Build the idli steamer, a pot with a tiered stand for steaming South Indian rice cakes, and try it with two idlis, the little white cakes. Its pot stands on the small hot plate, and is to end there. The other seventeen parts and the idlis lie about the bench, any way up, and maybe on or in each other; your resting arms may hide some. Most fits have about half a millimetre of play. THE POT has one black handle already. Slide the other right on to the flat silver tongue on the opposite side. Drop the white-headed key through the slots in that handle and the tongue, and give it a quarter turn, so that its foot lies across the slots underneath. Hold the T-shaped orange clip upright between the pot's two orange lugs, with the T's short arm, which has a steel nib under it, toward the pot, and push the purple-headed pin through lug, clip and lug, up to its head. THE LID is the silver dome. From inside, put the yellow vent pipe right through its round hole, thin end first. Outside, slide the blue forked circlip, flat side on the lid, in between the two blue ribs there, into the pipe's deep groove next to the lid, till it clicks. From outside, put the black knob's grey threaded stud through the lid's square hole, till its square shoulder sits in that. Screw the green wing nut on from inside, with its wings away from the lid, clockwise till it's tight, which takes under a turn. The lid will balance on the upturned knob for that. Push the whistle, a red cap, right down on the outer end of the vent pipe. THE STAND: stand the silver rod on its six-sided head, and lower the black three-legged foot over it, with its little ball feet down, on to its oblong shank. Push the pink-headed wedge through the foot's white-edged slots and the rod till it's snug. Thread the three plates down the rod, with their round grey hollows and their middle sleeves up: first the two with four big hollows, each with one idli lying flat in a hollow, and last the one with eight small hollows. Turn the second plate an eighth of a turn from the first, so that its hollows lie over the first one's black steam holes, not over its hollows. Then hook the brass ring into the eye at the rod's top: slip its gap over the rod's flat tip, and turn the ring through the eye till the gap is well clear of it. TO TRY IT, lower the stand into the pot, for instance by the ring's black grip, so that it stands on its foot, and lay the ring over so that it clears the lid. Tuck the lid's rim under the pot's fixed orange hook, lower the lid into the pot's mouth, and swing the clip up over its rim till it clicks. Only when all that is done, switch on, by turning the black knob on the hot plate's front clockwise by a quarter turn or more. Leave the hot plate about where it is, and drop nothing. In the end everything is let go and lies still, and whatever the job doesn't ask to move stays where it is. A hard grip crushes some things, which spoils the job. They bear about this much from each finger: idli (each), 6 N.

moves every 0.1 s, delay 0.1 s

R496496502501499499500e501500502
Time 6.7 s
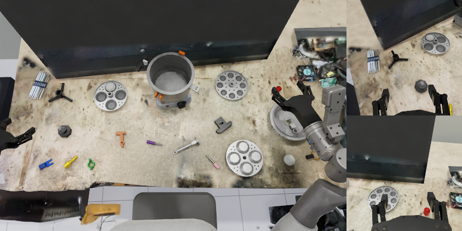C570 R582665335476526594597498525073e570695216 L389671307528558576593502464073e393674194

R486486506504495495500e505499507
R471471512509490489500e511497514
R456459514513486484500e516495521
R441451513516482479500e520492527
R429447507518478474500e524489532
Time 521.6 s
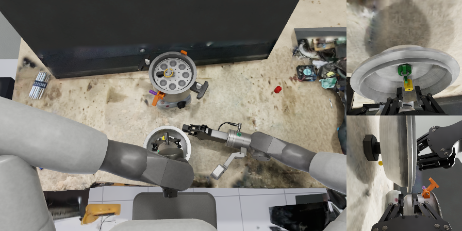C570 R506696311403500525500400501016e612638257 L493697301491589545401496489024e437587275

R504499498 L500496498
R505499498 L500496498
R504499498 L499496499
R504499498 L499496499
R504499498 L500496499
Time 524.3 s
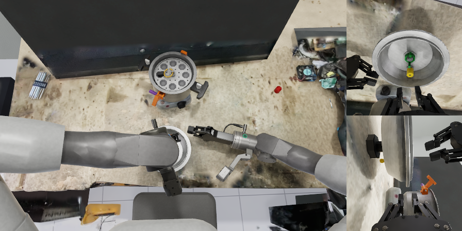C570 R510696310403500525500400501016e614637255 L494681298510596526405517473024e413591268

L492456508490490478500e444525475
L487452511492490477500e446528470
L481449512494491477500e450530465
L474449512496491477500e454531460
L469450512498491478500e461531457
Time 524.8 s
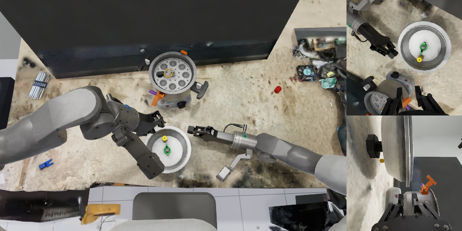C570 R510696310403500525500400501016e614637255 L487657302544588517424547455024e388604253

L465454510499492480500e468529457
L464458507501493482500e475526458
L465464505502493485500e481523461
L469472503502494489500e487519468
L476480502502496492500e492514476
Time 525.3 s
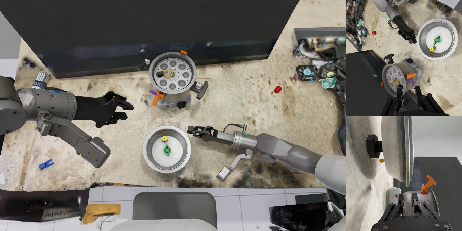C570 R510696310403500525500400501016e614637255 L470637305566571524446567449024e375615235

L485488501502497495500e495508485
L493496501e498504493
hold
hold
hold
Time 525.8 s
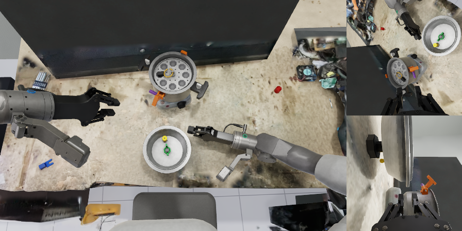C570 R510696310403500525500400501016e614637255 L467634305568568527450570448024e372620227

hold
L492506504496498498500e499503497
L471523513488490493500e496511486
L440549521477478488500e494520470
L412577518469469484500e495523455
L390600501464462483500e498519444
L377613475462458485500e503511437
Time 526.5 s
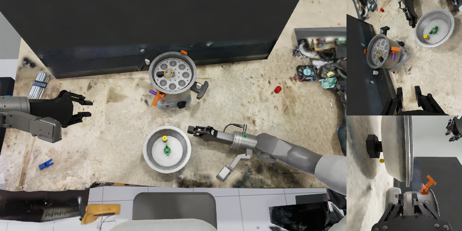C570 R510696310403500525500400501016e614637255 L434661311572563528493547412024e371625214

L424571476477474492500e503503462
L428566460480475494500e506497464
L415573438476469494500e510492457
L409575423474468497500e512488456
L447543445484480498500e509490474
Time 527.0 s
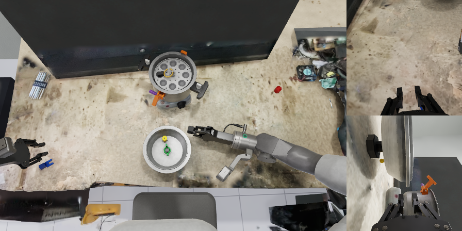C570 R510696310403500525500400501016e614637255 L390700286562569536546505411024e374626193

L479517476494492499500e504495490
L495504495
hold
hold
hold
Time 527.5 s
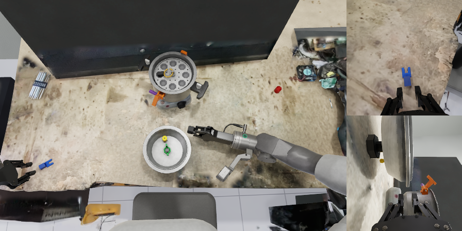C570 R510696310403500525500400501016e614637255 L385704280560570537552500415024e376624188

L501503501
L503505502
L505505502
L505505502
L505505502e498493506
L505505502e498492506
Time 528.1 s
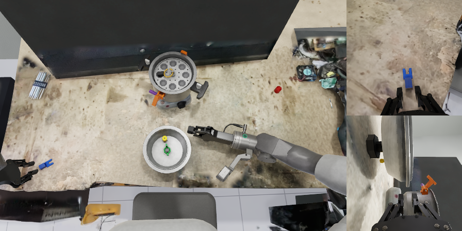C570 R510696310403500525500400501016e614637255 L386706282560570538553501415024e375624189

L505505500
L505503501
L503501501
L503502501
L503503501
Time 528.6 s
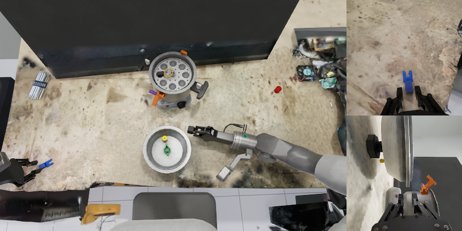C570 R510696310403500525500400501016e614637255 L387707282560570538552501415024e375622191

L504504501
L504504501e499494505
L504503501e499494505
L504504500
L504503501
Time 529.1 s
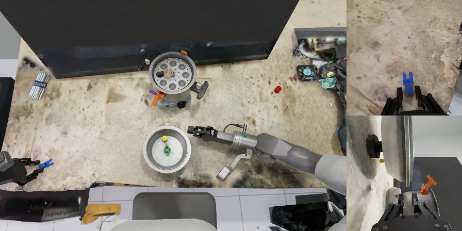C570 R510696310403500525500400501016e614637255 L388709283560571538553501415024e374621193

L504503501
L504503501
L504502501
L503501500
hold
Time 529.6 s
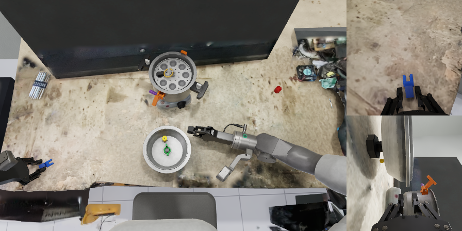C570 R510696310403500525500400501016e614637255 L390710284560570538552501415024e374621193

hold
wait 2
L500501500499500500477
L500501500499500500477
L500500500500500500488
L499500500500500500488
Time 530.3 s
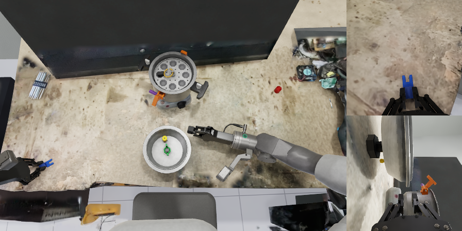C570 R510696310403500525500400501016e614637255 L390710284560571537552500415013e374621193

L499500500500500500488
L500497500
L500493500
L500488500
L500485501
L500484501
L500489501
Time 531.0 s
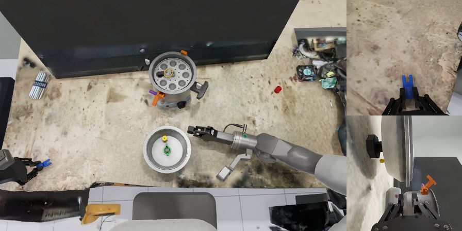C570 R510696310403500525500400501016e614637255 L390705283560571537552500415014e375620191

L501489501
L501486501
L500484502e502492497
L500489502e501492499
L500493499
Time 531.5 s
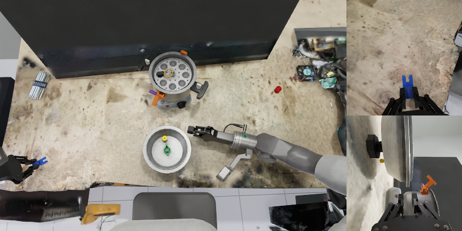C570 R510696310403500525500400501016e614637255 L390700284560571537552500415014e375619190

L501493500
L501495501
L501497500
hold
hold
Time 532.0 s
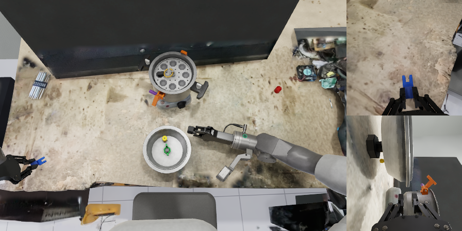C570 R510696310403500525500400501016e614637255 L390698283560571537552500415014e376618189

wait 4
R500494501
R500489503
R500474507
R499462510
R499452512
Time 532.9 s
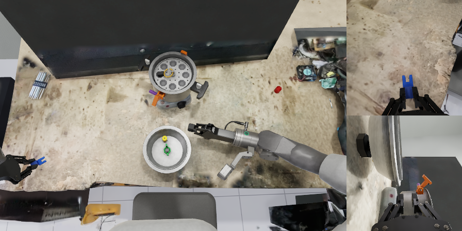C570 R510688312403501525500400502016e616633253 L390698283560571537552500415014e376618189

R499449512
R500447513
R500447513
R499450512
R499453510
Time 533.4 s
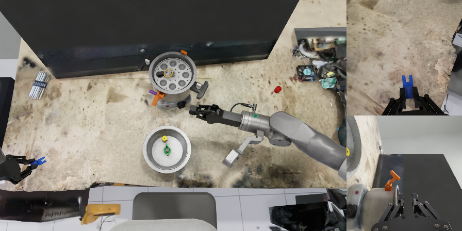C570 R510664318403501525500400502016e620625248 L390698283560571537552500415014e376618189

R499467507
R500478505
R500490502
R500495501
hold
